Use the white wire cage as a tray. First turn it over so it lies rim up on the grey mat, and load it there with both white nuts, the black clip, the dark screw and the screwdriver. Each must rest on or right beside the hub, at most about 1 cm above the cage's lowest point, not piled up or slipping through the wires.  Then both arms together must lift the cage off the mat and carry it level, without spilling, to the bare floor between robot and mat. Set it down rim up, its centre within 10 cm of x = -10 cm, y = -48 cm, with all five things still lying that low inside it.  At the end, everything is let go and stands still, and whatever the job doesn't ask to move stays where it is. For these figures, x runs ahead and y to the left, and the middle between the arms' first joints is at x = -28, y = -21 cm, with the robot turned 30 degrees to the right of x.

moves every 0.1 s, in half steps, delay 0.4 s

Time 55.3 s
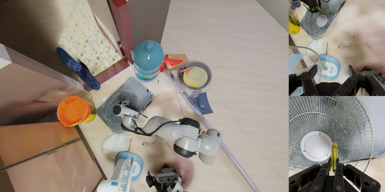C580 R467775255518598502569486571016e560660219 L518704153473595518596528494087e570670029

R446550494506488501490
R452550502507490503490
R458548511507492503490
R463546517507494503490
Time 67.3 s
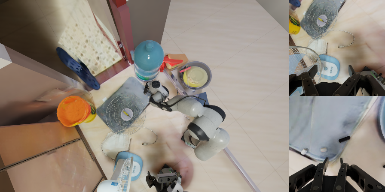C580 R523792305500600498526502597037e586651240 L518704153473595518596528494087e570670029

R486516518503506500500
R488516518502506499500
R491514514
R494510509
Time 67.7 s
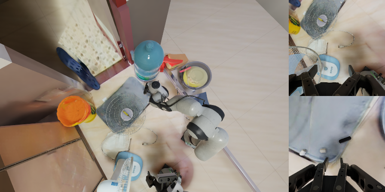C580 R523794305500600499526501596037e585652241 L518704153473595518596528494087e570670029

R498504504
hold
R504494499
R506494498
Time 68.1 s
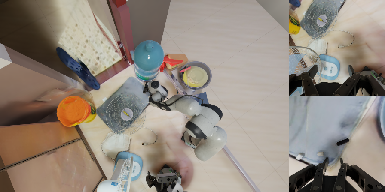C580 R521796307500600499529501596037e584653242 L518704153473595518596528494087e570670029

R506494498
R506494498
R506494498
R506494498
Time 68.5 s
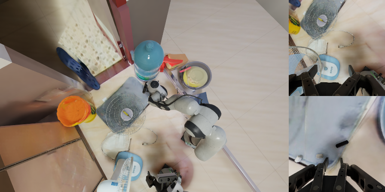C580 R520797308500600499529501596037e583654242 L518704153473595518596528494087e570670029

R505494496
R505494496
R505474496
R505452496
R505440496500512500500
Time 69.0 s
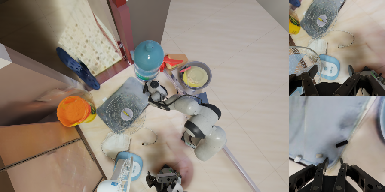C580 R521797308500600500529500596037e583654242 L518704153473595518596528494087e570670029

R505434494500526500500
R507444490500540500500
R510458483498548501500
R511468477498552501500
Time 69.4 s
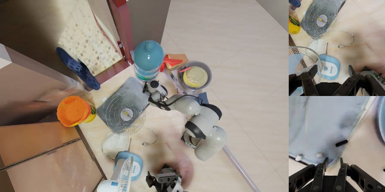C580 R521793308501600500530500595037e584653241 L518704153473595518596528494087e570670029

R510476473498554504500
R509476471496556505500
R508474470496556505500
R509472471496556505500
